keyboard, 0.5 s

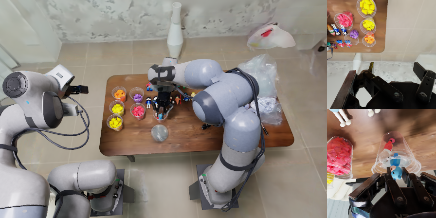R -14 1005 476, -17 78 -61, 97 2 -24, 29. L -390 696 449, -1 87 50, -100 2 -6, 88. Camera 1090, 0 89 46, 100 0 0

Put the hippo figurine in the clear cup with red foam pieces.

R> z14
